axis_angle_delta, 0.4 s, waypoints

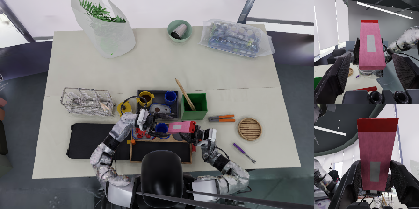R 217 -82 249, 20 69 70, 96 -27 -1, 40. L 229 -33 234, -26 -92 28, -96 28 2, 61. Camera -26 20 1103, 37 -1 -93, -3 -100 0

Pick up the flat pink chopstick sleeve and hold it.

right position: 0.0 0.0 0.0; rotation: -0.01 -0.04 -1.00 0.1; gripper: 0.0
left position: -0.7 -2.2 0.6; rotation: 0.98 -0.21 -0.01 0.5; gripper: 6.0
